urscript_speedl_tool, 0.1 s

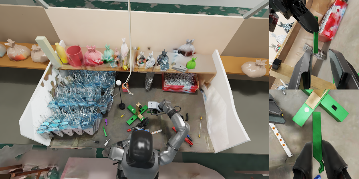R 150 964 447, -38 92 8, 11 -4 99, 13. L 98 986 394, 63 -10 77, 38 91 -19, 25. Camera 1120, 0 83 56, 100 -1 0

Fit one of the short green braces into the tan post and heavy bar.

speedl(in_tool([-0.021, -0.024, 0.007, 0.12, 0.04, 0.23]), a=5) # right
rq_move(255) # right
speedl(in_tool([-0.005, 0.001, 0.002, -0.01, -0.01, -0.04]), a=5) # left
rq_move(175) # left
